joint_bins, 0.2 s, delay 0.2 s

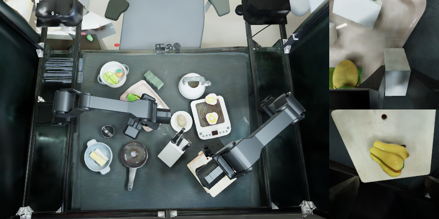R joints 42 110 114 -90 -15 102, -248 -182 200, -25 -9 -96, 39 -92 -2, 73. L joints -13 117 91 -77 -6 22, -17 127 57, 12 21 -97, -88 48 0, 17. Camera -189 17 1000, 21 -1 -98, -5 -100 0

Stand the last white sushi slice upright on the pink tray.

128 128 128 128 128 128 220 129 130 131 127 127 132 11
